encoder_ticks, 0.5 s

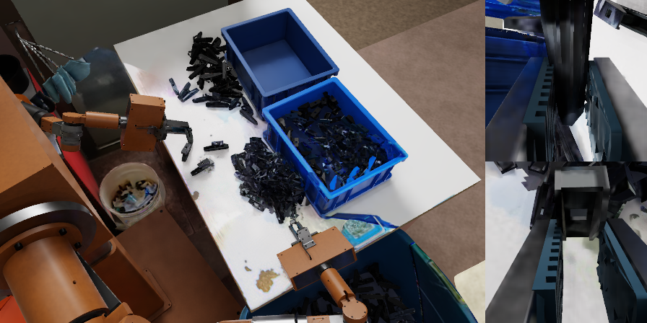R joints 112 -89 -53 -81 45 109 -102, 447 -269 48, 29 79 -54, 96 -25 14, 13. L joints -77 -67 156 -127 52 54 22, 386 146 102, 81 -40 -42, -47 -3 -88, 11. Camera 113 -465 988, 32 40 -86, 78 -63 0
3319,1031,1447,1130,2565,3285,889,13,1175,1288,3828,601,2635,2661,2302,11

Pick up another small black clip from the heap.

3304,1022,1503,1184,2604,3277,895,6,1208,1305,3786,617,2655,2530,2365,0
